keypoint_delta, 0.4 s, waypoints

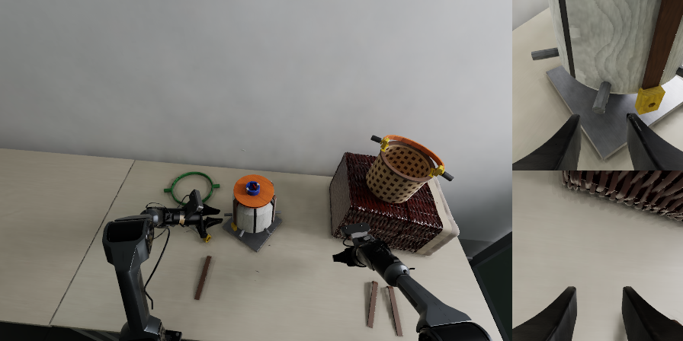R 353 846 374, 18 92 35, 98 -20 2, 32. L -115 869 533, 85 43 30, 34 -1 -94, 33. Camera 962, 2 75 66, 100 -3 0

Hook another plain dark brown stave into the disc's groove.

R593529503455510404461526368 L500497499501501497498500505
